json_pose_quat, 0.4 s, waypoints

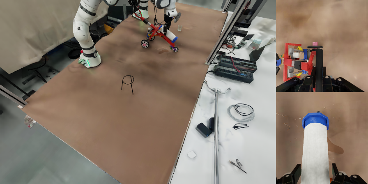R 517 7 179, 5 1 -100, 4 -100 -1, 66. L 192 -10 327, 32 -22 -92, -95 -6 -32, 15. Camera 855 -1124 852, -29 49 -82, 87 49 -2
{"right": {"position": [0.517, 0.007, 0.179], "rotation": [0.005, -1.000, -0.020, -0.023], "gripper": 0.066}, "left": {"position": [0.192, -0.010, 0.327], "rotation": [0.033, -0.701, 0.685, -0.197], "gripper": 0.015}}

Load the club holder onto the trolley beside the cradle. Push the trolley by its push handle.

{"right": {"position": [0.528, -0.043, 0.237], "rotation": [0.005, -1.000, -0.020, -0.022]}, "left": {"position": [0.192, -0.011, 0.327], "gripper": 0.000}}
